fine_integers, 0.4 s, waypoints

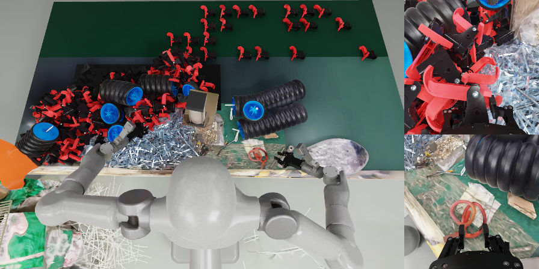R 273 -387 132, 47 68 -56, 75 -64 -15, 27. L 439 345 130, 70 -51 -49, -64 -75 -14, 38. Camera 31 0 1281, 30 2 -95, 1 -100 -1
27334,-38705,13159,-22186,-9177,-10745,2721,43919,34509,13045,23293,-9712,14384,3788

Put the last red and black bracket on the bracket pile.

27320,-38701,13145,-22153,-9158,-10688,2850,43671,34590,12581,23346,-9789,14172,5465
